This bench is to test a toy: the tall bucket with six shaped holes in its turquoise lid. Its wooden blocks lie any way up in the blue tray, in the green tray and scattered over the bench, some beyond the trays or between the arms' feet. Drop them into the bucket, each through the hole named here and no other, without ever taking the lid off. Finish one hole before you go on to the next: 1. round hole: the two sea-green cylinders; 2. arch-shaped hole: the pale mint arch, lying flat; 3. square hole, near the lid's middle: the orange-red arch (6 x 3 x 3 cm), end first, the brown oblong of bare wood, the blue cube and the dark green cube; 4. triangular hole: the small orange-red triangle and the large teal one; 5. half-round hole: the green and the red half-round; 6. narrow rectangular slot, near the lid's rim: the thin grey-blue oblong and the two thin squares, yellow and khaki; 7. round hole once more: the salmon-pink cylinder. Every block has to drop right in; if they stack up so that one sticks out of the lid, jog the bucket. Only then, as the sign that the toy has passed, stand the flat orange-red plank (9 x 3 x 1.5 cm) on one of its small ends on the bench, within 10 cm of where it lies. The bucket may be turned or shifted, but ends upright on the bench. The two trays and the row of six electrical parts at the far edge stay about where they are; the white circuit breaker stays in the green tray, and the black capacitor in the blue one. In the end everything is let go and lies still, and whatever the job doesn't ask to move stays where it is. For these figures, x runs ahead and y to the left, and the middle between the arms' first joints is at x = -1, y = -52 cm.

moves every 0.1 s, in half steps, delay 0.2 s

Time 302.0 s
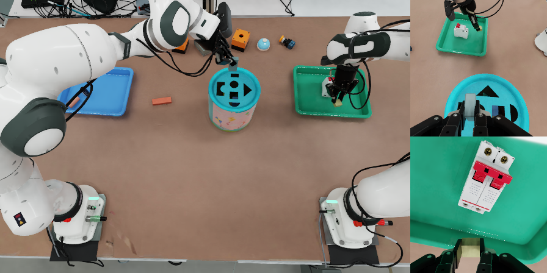C569 R639738385510590458597501525030e631600321 L523680393562578492499490400015e406601308

L526550520509510493490e514526534
L520544517505506493490
L514542516503504494490
L514540514503502496490
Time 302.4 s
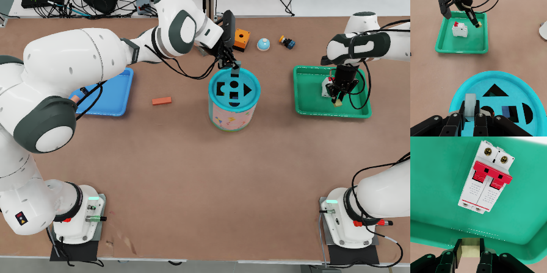C569 R639738385510590458597501525030e631600321 L525687394562578493493497400015e409604311

L515538512
L515538510
L515538510501502494490
L515538510501502494490
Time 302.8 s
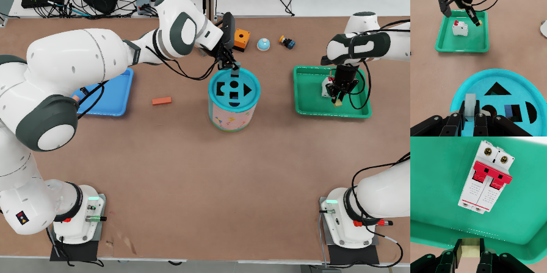C569 R639738385510590458597501525030e631600321 L525689395562578493492498400015e409605312

L513538510501502494490
L513536510501502494490
L513536508501502494490
L513534508501502494490
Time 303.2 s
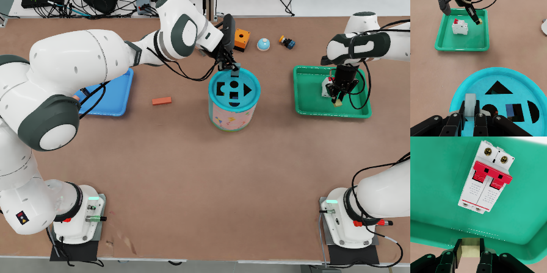C569 R639738385510590458597501525030e631600321 L526691395562578494492498400015e409605313

L513532508499502494490
L513530508499502494490
L513528508499502494490
L515526506499502494490
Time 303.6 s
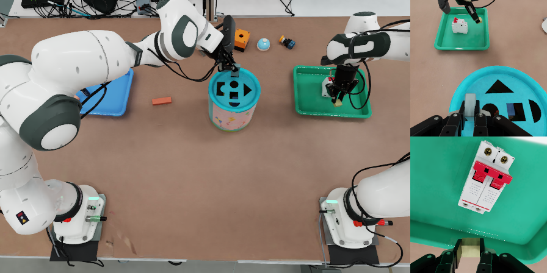C569 R639738385510590458597501525030e631600321 L525692395562579494492498400015e410606313

L515526506499502492490
L513522508501500494490
L511516508
L507506505
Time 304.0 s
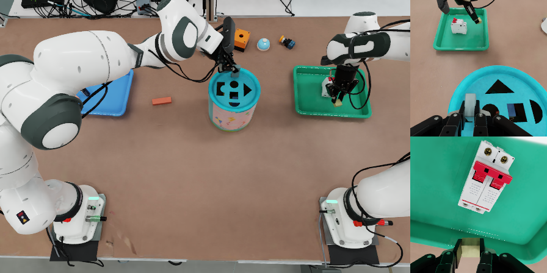C569 R639738385510590458597501525030e631600321 L526694395563578493491498400015e410606314

L506498501
L504498501
hold
hold
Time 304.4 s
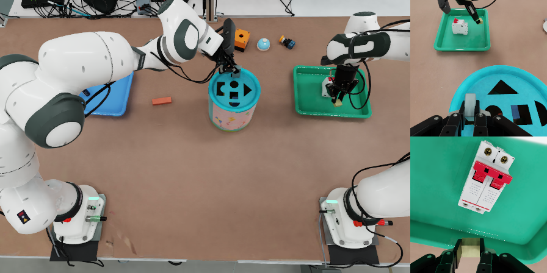C569 R639738385510590458597501525030e631600321 L527696396564577493491498400016e411607315

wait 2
L498498502
L495500503
L493500505500498500490
L491500507500496500490
L491500507
L491502505
L492502501
L492502501
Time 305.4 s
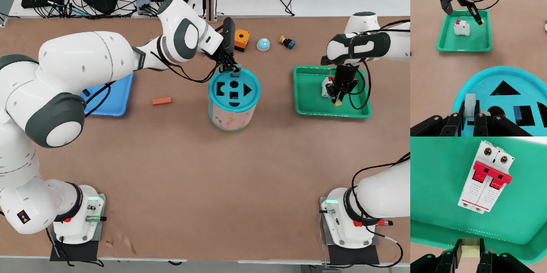C569 R639738385510590458597501525030e631600321 L527695397564577494492499400016e411607315

L492502499
L494502499
L494502499
L494502499
L494502497
L494502497
L497500495
L499498496
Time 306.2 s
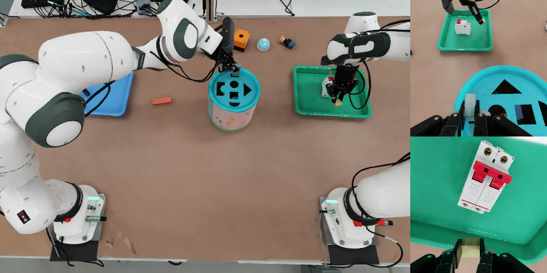C569 R639738385510590458597501525030e631600321 L527695398564577495493499400015e411607315

L499498496
L499496496
L499496496
L498496498
L499496496
L498496498
L498498498
L498498498
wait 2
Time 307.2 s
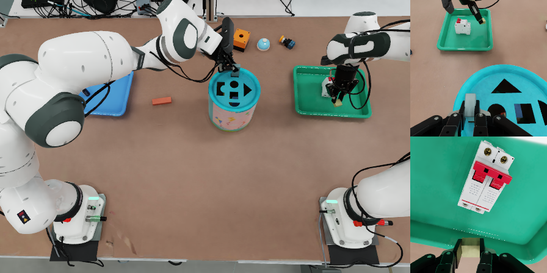C569 R639738385510590458597501525030e631600321 L526695398564577495493499400015e411607315

hold
hold
hold
L500500500498498500490
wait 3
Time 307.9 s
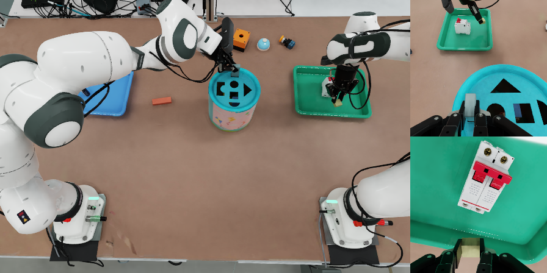C569 R639738385510590458597501525030e631600321 L526695397564577495493498400015e410607315

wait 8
L500502500
L500506500
L500508500
L500508500
L502510500
L502510502
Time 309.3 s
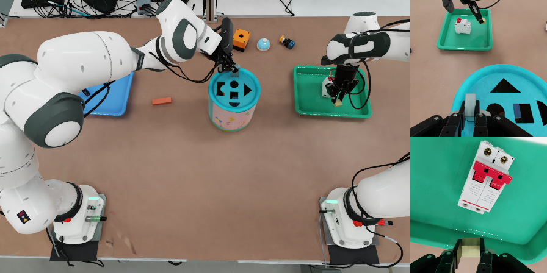C569 R639738385510590458597501525030e631600321 L526696397564577494494498400015e410607315

L502512502
L502514502
L502516502
L502518502
L502518502
L502518502
L502516502
L502516502
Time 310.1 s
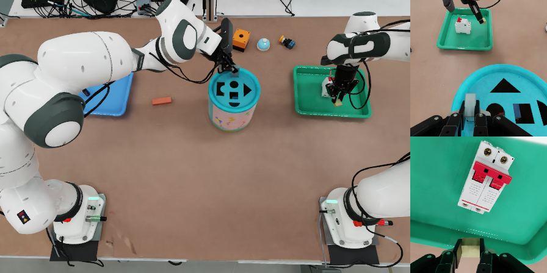C569 R639738385510590458597501525030e631600321 L526696397564576494495497400015e410607315

L502516502
L502516502
L504516503
L504514503
L506508503
L506500503
L506494503
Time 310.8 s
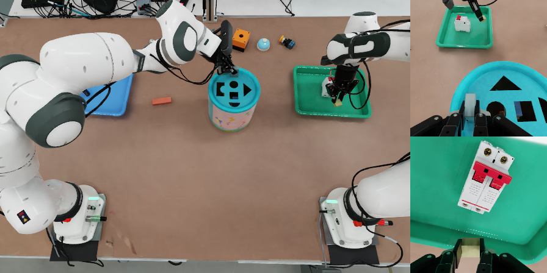C569 R639738385510590458597501525030e631600321 L525699397564577494494497400015e411607315

L505490505
L505490505
L505492505
L503494505
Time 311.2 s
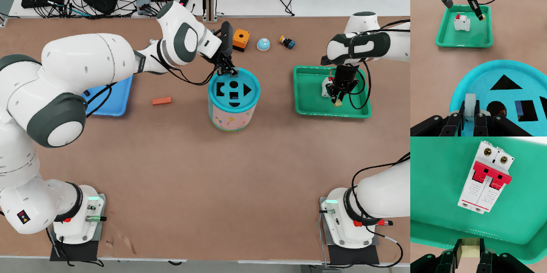C569 R639738385510590458597501525030e631600321 L526699397563577494494498400015e411608315

L502496502
hold
hold
hold
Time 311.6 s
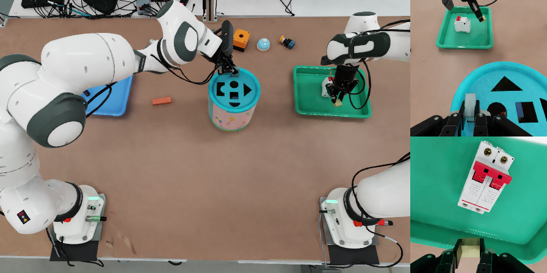C569 R639738385510590458597501525030e631600321 L526698397564577495494498400015e411608315

hold
R496488501 L500502500
R492476501502498498490 L500506500
R473454504507496493490 L500506500500498500514
R455434502514496490490 L500506500500498500509
R450422499516494486490 L500504500500498500509
R440414494522492485490 L498504500
R437416487525492483490 L498504502
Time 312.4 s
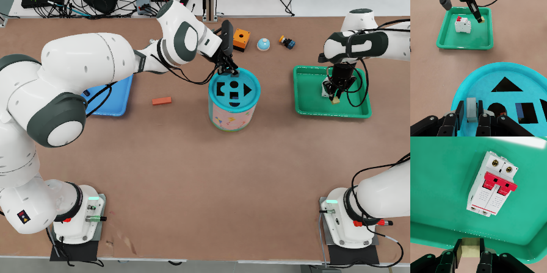C569 R635735388512591462597498525030e629599319 L526698397564576495494498400024e411608315

R434420481528492484490 L498504502
R455440478522494487490 L498504500
R454446480526494487490
R454450486530494488490
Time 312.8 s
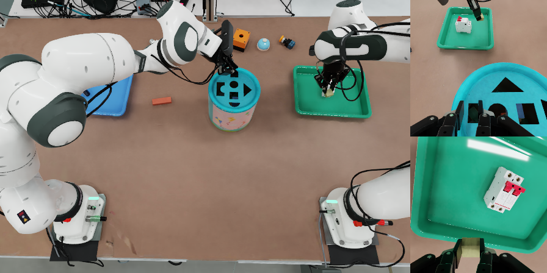C569 R624725390520594472596488527030e626595311 L526698398564576495495498400024e411608315

R449450489534494486490
R437446487536494487490 L498490498
R433442487540494489490 L498480498
R429440486542496490490 L498460498
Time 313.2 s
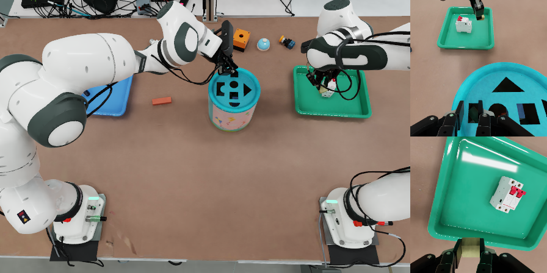C569 R615718391526595484594478526030e625591303 L526699398564576495495498400024e411608315

R431442487544496492490 L498440498
R437446487543496494490 L466442497499498504500
R443450488541496495490 L432452495499496508500
R459460488535496497490 L418470491499496510500
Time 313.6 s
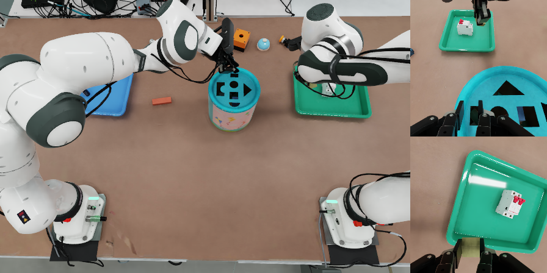C569 R601711392531595503593469521030e624589295 L527695399565575496495499400024e411607315

R463462489533496498490 L397488486498496514500
R463464491532496500490 L387498483498494518500
R461464491532498500490 L384504480500494518500
R457462490534498501490 L379506482499492520538
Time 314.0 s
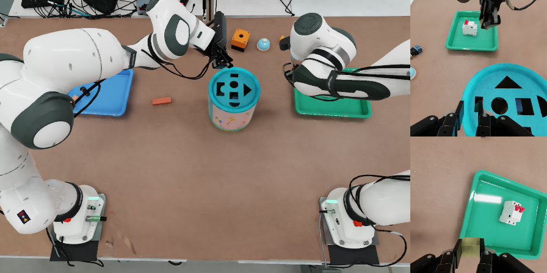C569 R592706393532593518592465516030e624588289 L519691400565576499499500400024e406603312

R455462490534496501490 L379506482499492520538
R455462490534496503490 L381506484500492518536
R455464490534496505490 L383508484500490518524
R457464490534496505490 L381510486499490520512
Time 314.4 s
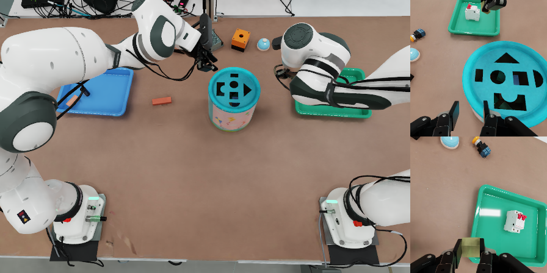C569 R583702394531589532593464510030e623587286 L505693400559581501502499400045e400598309

R459464490534496505490 L385510484499490520500
R457466490533496507490 L385508486499488520500
R453466490533496507490 L385508486501488520500
R455466490531496508490 L389508487499488520500
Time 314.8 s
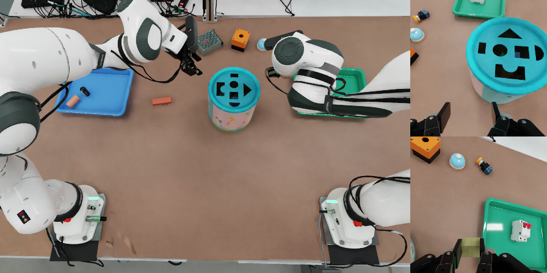C569 R574698395529584545594466504030e623587284 L490696400552585503507500400063e395595305

R453466490531496508490 L387508485499488520500
R453466492531496508490 L387508485499488522500
R453466492531494508490 L389508487499488522500
R448468493531494510490 L389508487499488520500
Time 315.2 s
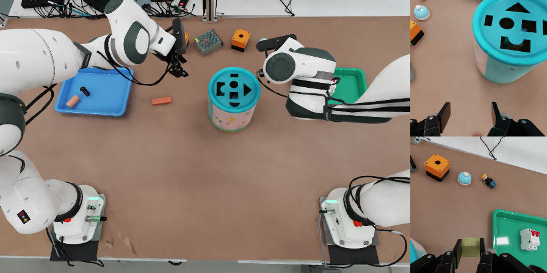C569 R565695396525578557595470500030e622587283 L476699400544589506513500401063e390592303

R446468497529494512490 L389508487497486520500
R446472499529494512490 L389510487497486520500
R439474500527494512490 L389510487497486522500
R431476503526492514490 L389510487497486522500
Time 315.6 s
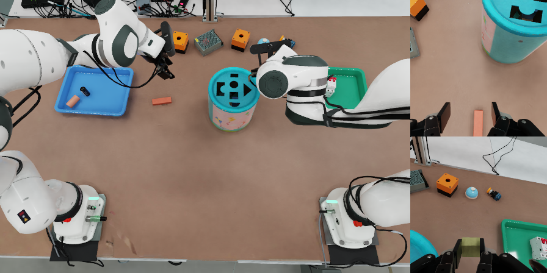C569 R557692396521570568597475496029e621587282 L461702400535593508519501402063e386590300

R427480504526492514490 L391508485495486522500
R418488507526492514490 L389508483495484520500
R414496510526492514490 L387508483493484521500
R412500510524492513490 L390508481493484521500
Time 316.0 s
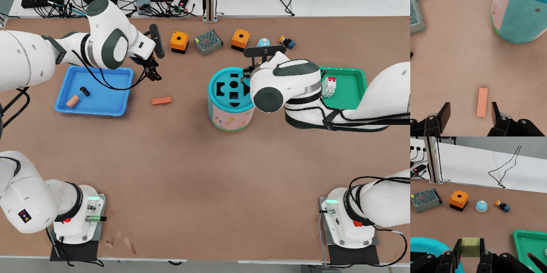C569 R547687396514561578599484495029e619587283 L447705401525596509525502403063e382589299

R416508511520494513490 L389508483491484521500
R424512510516494512490 L389510483491484521500
R432514509515494510490 L391510483491484521500
R442518508513494508490 L389510485491482521500
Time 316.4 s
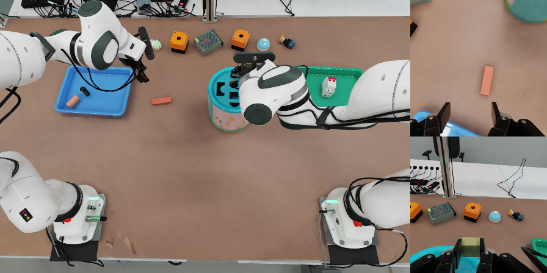C569 R536687397507553585600492496029e616589288 L433709401516598508533502406063e379589298

R451520505511494506490 L389510483491482521500
R457522504511494506490 L391508483491482521500
R466522501509494505490 L389510485491480521500
R474522500508494503490 L389510485491480521500
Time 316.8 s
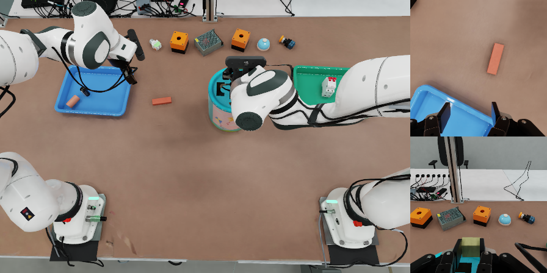C569 R528690398504548588600497497029e612591293 L419712400507600505540502408063e377589299

R478522499506496503490 L391512487491480521500
R482518500504496501490 L388514489489480521500
R484516498504496501490 L388516491489480521500
R486514498504494499490 L390518493489480521500
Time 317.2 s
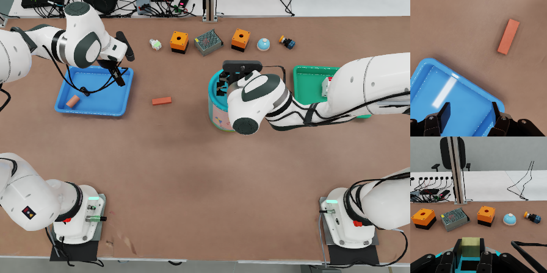C569 R525693399502546589600500497029e610592297 L405715400499600500549501413063e376589300

R488512498504494499490 L390522495489478521500
R488512496504494499490 L389524497489478523500
R490510497 L391524497487480522500
R490508497 L389524501487478522500
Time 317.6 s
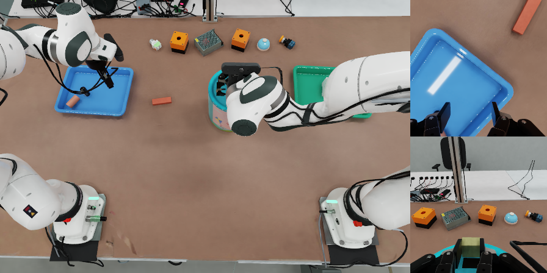C569 R525696399502545589600500498029e609593299 L391718399493600495557500418063e375589301

R490506497 L389522503487478520500
R490506497 L388520505487478520500e500516542
R490506497 L388520505487478520500e500518544
R490506497 L388520505487478520500
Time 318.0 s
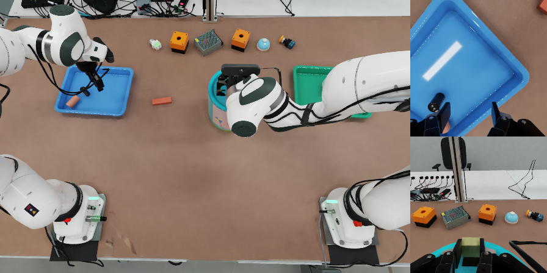C569 R524697399502545589600500498029e608594300 L377723398488599488565499424063e376591306

R490506497 L392520505487480518500
R490506497 L395522504487480518500
R492506497 L399522502487480518500
R492506497 L415516503488484516500
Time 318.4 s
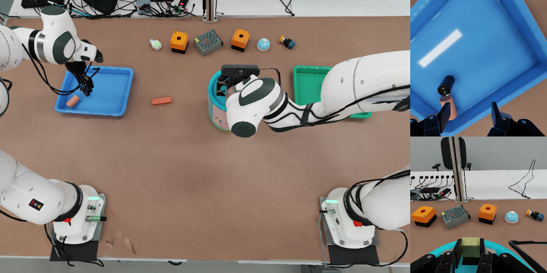C569 R524698399502545589600500498029e608594300 L363727398486597482573498432063e375593311

R492506497 L423514502490486515500
R492506497 L433510503490488513500
R492506497 L441508502490488511500
R490504497 L447506501493488509500
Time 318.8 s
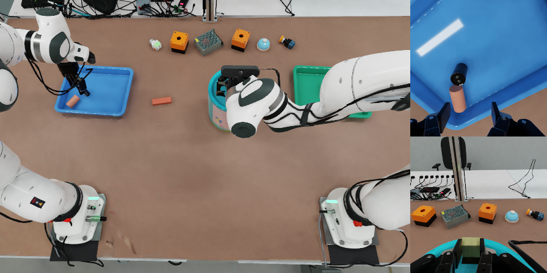C569 R524699399502545589600500498029e608594301 L353732398483596477578499437063e376596317

R490502497 L456504500495490507500
R490502497 L462504499495490507500
R492502497 L468502500495492505500
R492502497 L472504500497492506500
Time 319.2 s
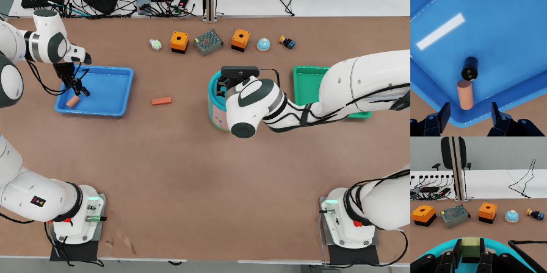C569 R524700399502545589600500498029e607594301 L347734398482595474580499440063e376598320

R495502495 L472506500497492504500
R497502495 L474508500497492504500
L475504503497492504500
L479500505499494504500
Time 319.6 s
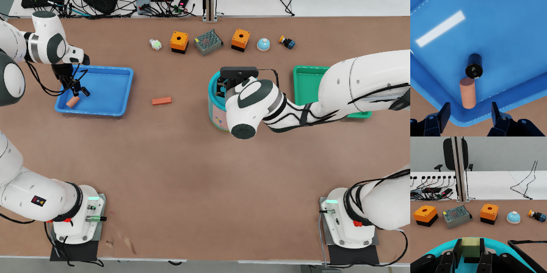C569 R523700399500544590600500500029e607595301 L344736397482595473581499442063e376598322

R504502501 L483498506
R506500501 L485496506
R506500501 L485496504
R504502501 L487496504
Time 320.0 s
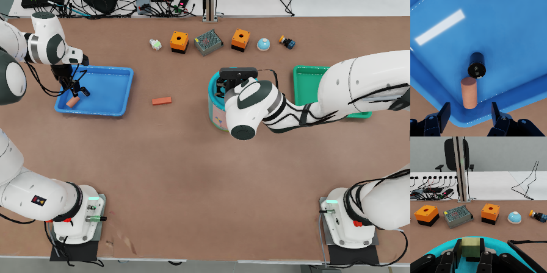C569 R523700398500543590600500500029e607595302 L343737397482594473582499443063e375599323

R504500499 L488496502
L492496501
L498498500
hold
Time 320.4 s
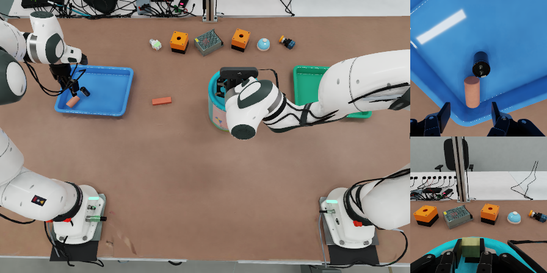C569 R523700399500543590600500500029e607595302 L342736398481594473583500444063e375599323

hold
L503498496
L503498496
hold
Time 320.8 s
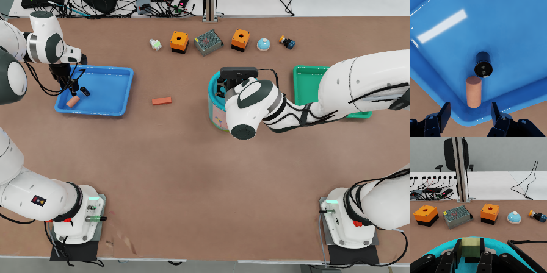C569 R523700399500544590600500500029e607595302 L341736398481594473583501444063e376599323

hold
hold
hold
R503500496498502500490
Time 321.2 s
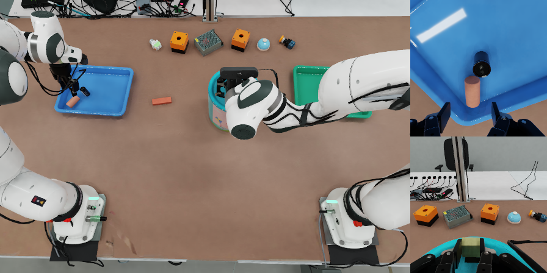C569 R523700399500543590600500500029e607595302 L342736398481594472583500444063e376599323

R505500493
R507500491498506500490
R510500489498508500490
R510500487498508500490
R512502487498508500490
R512502489498508500490
R511502491498508502490
R511502491498508502490
R511502491498508502490
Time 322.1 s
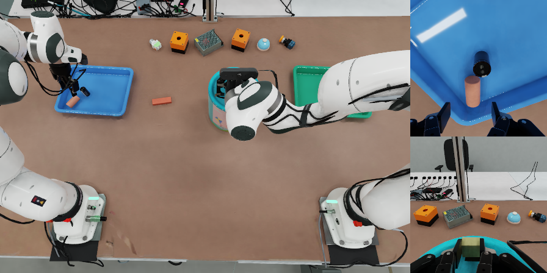C569 R523700398500543590600499500029e607595302 L342736398481594472583500444063e376599323

R511502491498508500490
R509502493
R505502497
hold
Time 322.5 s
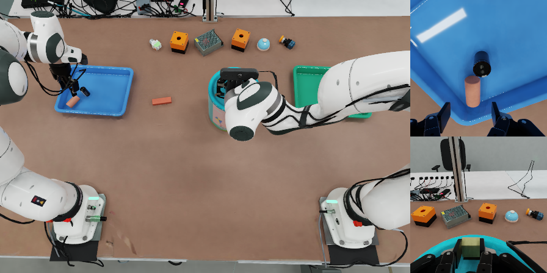C569 R524700397503544590600500497029e607595301 L342736398481594472583500444063e376599323

R498494502
R495492503
R495492503
R495492503
R495492503
R495492503
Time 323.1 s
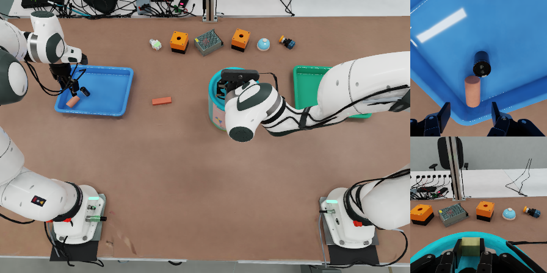C569 R525701397504544589600500495029e607595301 L342736398481594472583500444063e376599323

R495492503
R495492503
R495494503
R495496503
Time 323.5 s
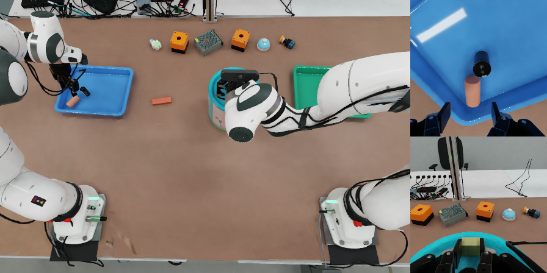C569 R525701397504544590600499496029e607595301 L342736398481594472583500444063e376599323

R497498504
R499500504
R501502504
R502504502
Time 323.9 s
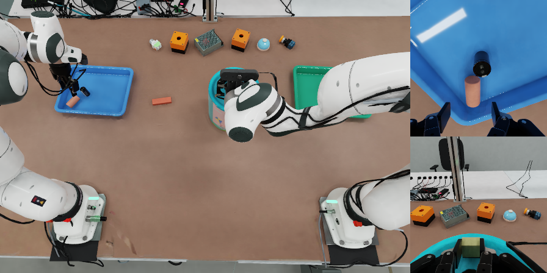C569 R524700397504544590600500496029e607594301 L342736398481594472583500444063e376599323

R500504502
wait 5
R500506500
R500508500
R500512500
R500514500
R500516500
R500520500
R500520500
R500522500
R500518500
R500514500
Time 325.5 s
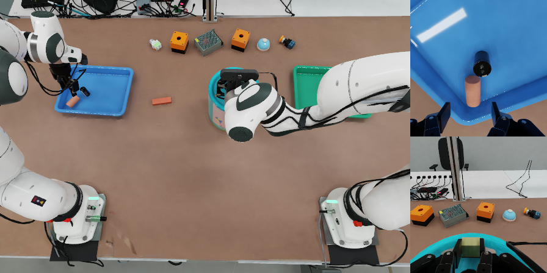C569 R525700397504544590600499496029e607595301 L342736398481594472583500444063e376599323

R498512502
R498510502
R498510502
R498510502
R498506502
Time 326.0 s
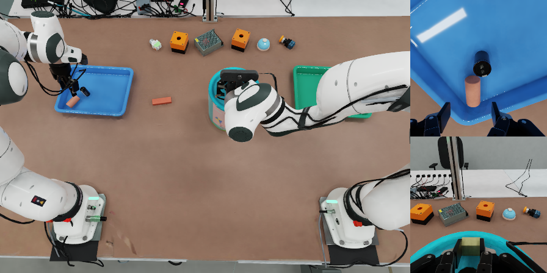C569 R525702397504545589600499496029e606595302 L342736398481594472583500444063e376599323

R498502502
R495498503
R496496501
R496496501
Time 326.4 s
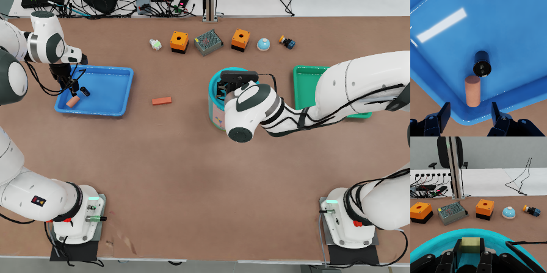C569 R525703397505545589600499495029e606595302 L342736398481594472583500444063e376599323

R498496500
hold
hold
R498498500500500500514 L500506500498500500500
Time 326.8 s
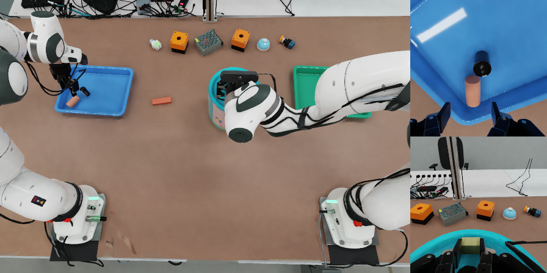C569 R525703397504544590600500496029e606595302 L342736398481594472583500444063e376599323

R500498500500500500509 L500514500498500502500
R500498500500500500509 L498524500494502503500
R500498500500500500505 L498534500491502507500
L494542501489502509500
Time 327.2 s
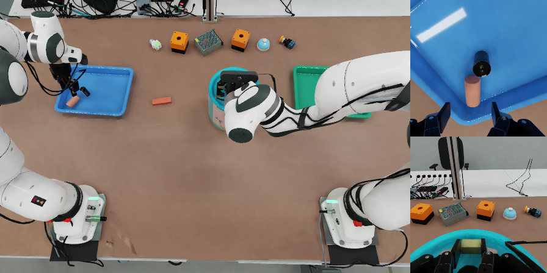C569 R525703397504544590600500496037e606595302 L342736398481594472583500444063e376600324

L491546505489500509500
R500490500 L491544509491500509500
R500480500 L490542511493500509500
R500460500 L490538511495500507500
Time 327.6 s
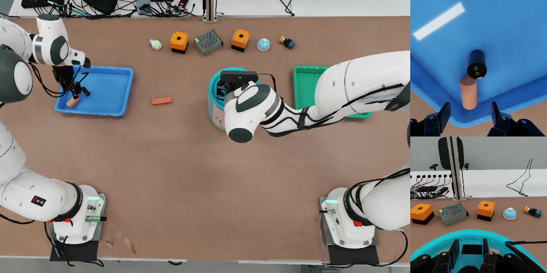C569 R525702397504544590600500496038e606595302 L342740396479592468582499443063e377601326

R502444498 L490536511495498505500
R531436494494502499500 L490534511
R560434488488506498500 L490534511
R589446484480510499500 L492536511
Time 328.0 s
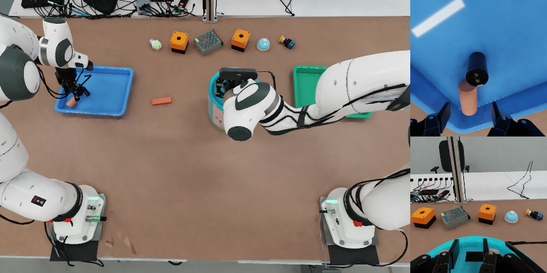C569 R523699398503543590600501496038e607595301 L342743396477591466582500443063e379604329

R612458479478512499500 L492538511
R623470474474512498500 L492538513
R627478471472512500500 L492538513
R625484471469512502500 L494536513
